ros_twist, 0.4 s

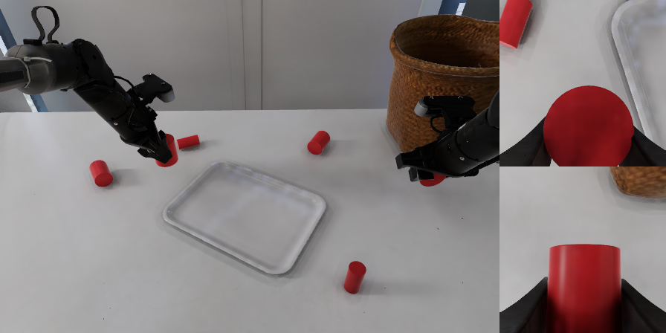R 458 -317 73, 50 4 -86, 9 -100 0, 44. L 514 172 75, 28 -30 -91, -74 -67 -1, 44. Camera -3 -26 472, 77 4 -64, 3 -100 -2

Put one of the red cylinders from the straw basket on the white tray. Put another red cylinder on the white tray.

right_twist: {linear: {x: 0.002, y: 0.011, z: 0.007}, angular: {x: 0.00, y: 0.00, z: 0.00}}
right_gripper: {position: 0.000}
left_twist: {linear: {x: -0.004, y: -0.015, z: 0.008}, angular: {x: 0.00, y: 0.00, z: 0.00}}
left_gripper: {position: 0.000}
